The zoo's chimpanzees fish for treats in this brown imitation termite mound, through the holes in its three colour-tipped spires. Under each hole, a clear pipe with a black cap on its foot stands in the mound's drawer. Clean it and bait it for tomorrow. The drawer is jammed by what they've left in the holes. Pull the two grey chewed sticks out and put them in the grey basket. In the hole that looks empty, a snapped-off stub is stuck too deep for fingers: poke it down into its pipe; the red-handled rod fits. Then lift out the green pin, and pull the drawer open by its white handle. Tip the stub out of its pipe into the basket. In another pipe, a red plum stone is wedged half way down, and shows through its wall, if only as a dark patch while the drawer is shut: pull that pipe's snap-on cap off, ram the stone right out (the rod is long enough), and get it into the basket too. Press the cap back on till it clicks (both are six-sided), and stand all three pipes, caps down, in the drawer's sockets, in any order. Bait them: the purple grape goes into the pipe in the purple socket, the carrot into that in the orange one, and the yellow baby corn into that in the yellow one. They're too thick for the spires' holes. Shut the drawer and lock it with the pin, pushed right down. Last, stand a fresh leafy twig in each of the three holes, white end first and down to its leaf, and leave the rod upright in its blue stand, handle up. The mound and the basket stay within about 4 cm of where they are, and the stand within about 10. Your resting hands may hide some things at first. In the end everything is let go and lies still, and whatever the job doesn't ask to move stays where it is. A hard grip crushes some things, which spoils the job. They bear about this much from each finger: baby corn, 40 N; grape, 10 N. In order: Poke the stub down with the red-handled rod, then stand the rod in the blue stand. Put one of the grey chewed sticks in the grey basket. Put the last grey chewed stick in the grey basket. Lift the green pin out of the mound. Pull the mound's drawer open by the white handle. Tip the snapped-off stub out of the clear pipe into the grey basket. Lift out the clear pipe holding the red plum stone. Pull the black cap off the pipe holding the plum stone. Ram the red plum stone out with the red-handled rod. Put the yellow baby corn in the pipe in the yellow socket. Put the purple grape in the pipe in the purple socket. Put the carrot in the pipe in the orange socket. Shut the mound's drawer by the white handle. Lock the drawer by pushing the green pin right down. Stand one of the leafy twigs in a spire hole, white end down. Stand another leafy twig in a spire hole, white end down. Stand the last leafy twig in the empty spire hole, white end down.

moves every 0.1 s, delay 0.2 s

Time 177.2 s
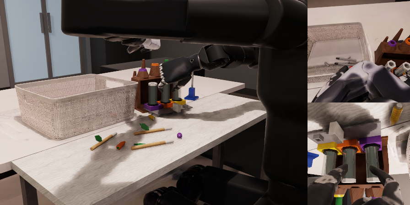C517 R514571512476572565406498467032e598541525 L489532490450560562578501562038e475503383

R480510477502496501500e483514482 L483482482501497501500
R485512481501497500500e488514483 L483482482501497501500
R488516485501498500500 L483482480
R489517487501498499500 L484481481501498500500
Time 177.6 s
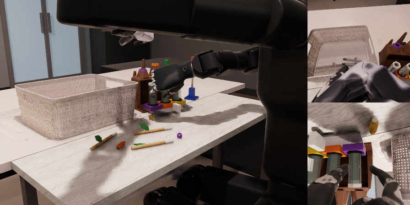C517 R506575505471568568407498462032e592545520 L484526483449560562578501563038e476499375

R491515488 L483483483501497500500
R492510490501498500500 L489488487e506488487
R495511495 L493493493e504489493
R498513498 L497497497
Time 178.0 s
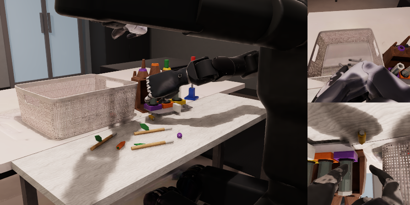C517 R502579501470567568408499461032e589548516 L479520477449559562577500563038e478496368

R500513501
R500511501
R499510501
R499510501
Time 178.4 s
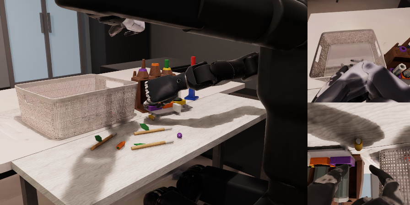C517 R501583501469566568409499459032e589550514 L478519475448559562577501564038e479494367

R499510500e503510493
R500508499e503509494
R501507498
R500503498
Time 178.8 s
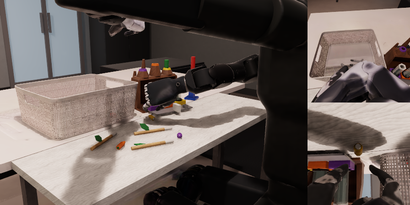C517 R501585502469566569409499459032e589551513 L478518475448559562577501564038e479493367

hold
hold
hold
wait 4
R500509500
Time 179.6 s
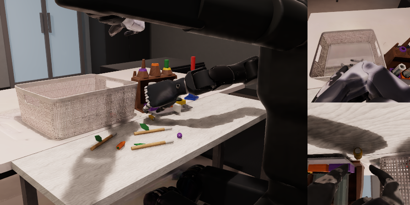C517 R501587501469567568409499459032e590553512 L478518475448559562577500564038e479493367

R500518500
R501518499
R501513498
R500507498
R500506499
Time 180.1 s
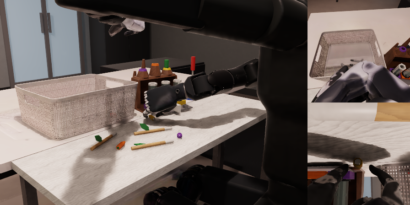C517 R501591502469566568409499460032e590554511 L478518475448559562577500564038e479493367

R501504499499500500471
R501502499500500500471
R500501499500500500494
R500500499500500500494
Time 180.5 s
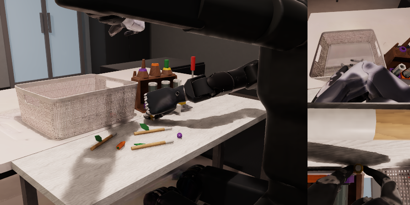C517 R501593502469567568409499460012e591555510 L478518475448559562577500564038e479493367

R500500499500500500494
R501489500
R501477501
R501471500
R499468503e497490506
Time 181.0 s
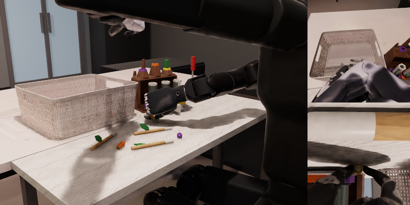C517 R501592501470567568408500460012e591555510 L478518475448559562577500564038e479493367

R499479502e498495503
R500491502
R501498503
R501499503
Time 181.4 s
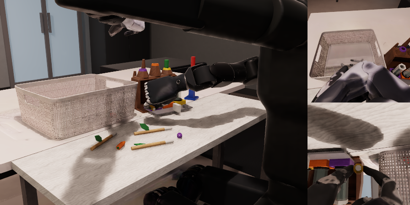C517 R501583500469567567409499460012e590553512 L478518475448559562577500564038e479493367

R501499502
R500499502
R500499502
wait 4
R506495505492505500493
R512491509484508500493
R514485514482509502493
R515485516483510502493
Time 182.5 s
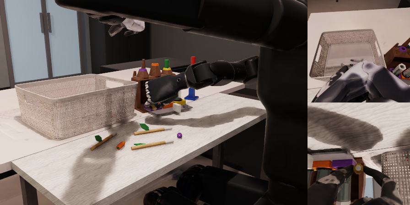C517 R503582501472572564407498463012e591552513 L478518475448559562577500564038e479493367

R516487516483510501493
R515487515482510501493
R515486516482510501493
R516486517483509502493
